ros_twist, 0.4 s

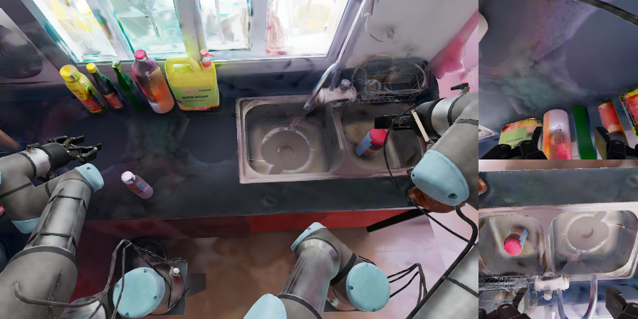R 373 -360 412, 46 2 -89, 1 100 3, 87. L 447 525 211, 66 -28 -69, 43 90 4, 63. Camera 38 22 987, 40 1 -92, -2 -100 -2

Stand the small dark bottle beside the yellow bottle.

right_twist: {linear: {x: 0.000, y: 0.000, z: 0.000}, angular: {x: 0.00, y: 0.00, z: 0.00}}
right_gripper: {position: 0.087}
left_twist: {linear: {x: -0.191, y: -0.126, z: 0.032}, angular: {x: 0.03, y: 0.15, z: -0.44}}
left_gripper: {position: 0.064}
